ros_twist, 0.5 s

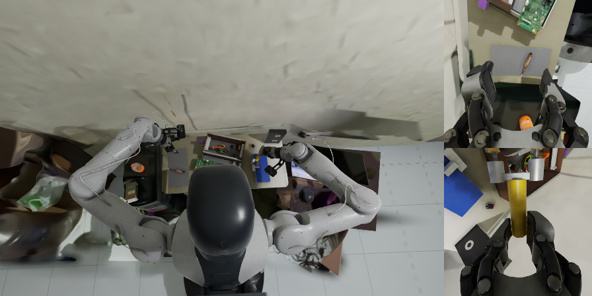R 394 -243 168, 27 62 -73, 28 68 68, 21. L 432 228 230, -4 -38 -93, -98 -16 11, 61. Camera 70 -22 1280, 31 0 -95, -5 -100 -2

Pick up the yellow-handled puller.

right_twist: {linear: {x: 0.006, y: 0.114, z: 0.004}, angular: {x: 0.47, y: -0.34, z: -0.15}}
right_gripper: {position: 0.000}
left_twist: {linear: {x: -0.053, y: -0.104, z: 0.009}, angular: {x: -0.30, y: 0.43, z: 0.30}}
left_gripper: {position: 0.069}
